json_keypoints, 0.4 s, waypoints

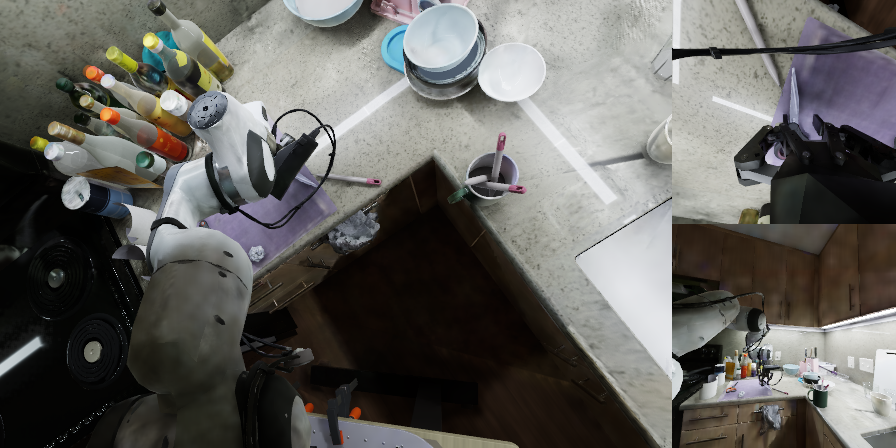R 694 147 23, -1 2 -100, -84 55 2, 48. Camera 450 -201 852, 14 26 -96, 3 -97 -26
{"arm": {"points": [695.3, 145.2, 142.8, 722.2, 128.6, 22.1, 665.0, 165.9, 23.6]}}

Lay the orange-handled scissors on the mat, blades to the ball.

{"arm": {"points": [701.6, 145.4, 136.3, 730.2, 126.5, 16.3, 673.1, 163.8, 16.2]}}
